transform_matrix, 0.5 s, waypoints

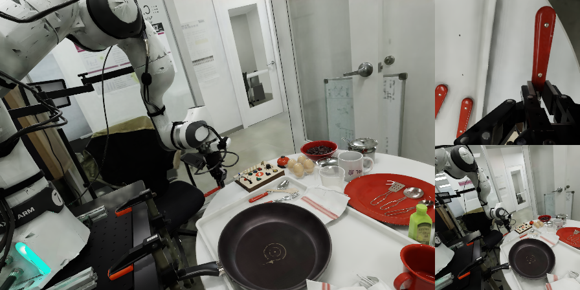R 463 292 83, -1 -2 -100, -17 99 -1, 15. Camera 259 -473 548, 28 90 -34, 89 -38 -27
matrix: -0.986 -0.165 -0.014 0.463 -0.165 0.986 -0.016 0.292 0.017 -0.013 -1.000 0.083; gripper: 0.015

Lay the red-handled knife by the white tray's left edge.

matrix: -0.946 -0.324 0.000 0.431 -0.324 0.946 -0.001 0.307 0.001 0.000 -1.000 0.036; gripper: 0.000
